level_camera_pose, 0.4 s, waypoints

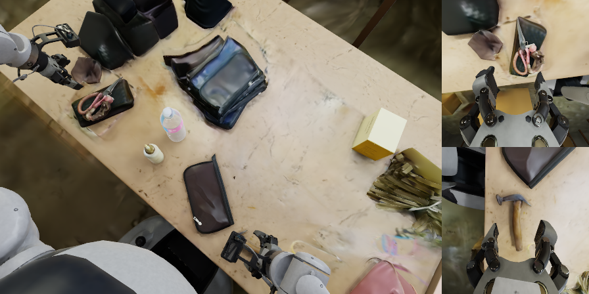R 93 809 -79, -30 94 16, 47 -1 88, 83. L -457 724 423, 19 97 18, 66 1 -75, 77. Camera 891, 0 96 27, 100 0 0
R523702230470594516547499588083 L386681356519597518566501425077

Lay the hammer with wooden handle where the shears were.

R524713230470594516547500588061 L386681356519597518566501425078
